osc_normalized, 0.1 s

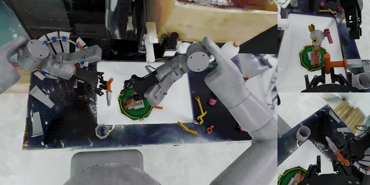R 344 -59 214, -25 72 -64, 63 62 46, 25. L 398 15 155, -12 -80 -59, -98 0 20, 12. Camera 138 10 881, 30 -15 -94, -5 -99 15

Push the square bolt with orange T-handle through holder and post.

[0.070, 0.038, 0.021, -0.137, -0.047, 0.065, 0.32, 0.003, 0.007, -0.012, 0.004, 0.002, 0.008, 1.00]
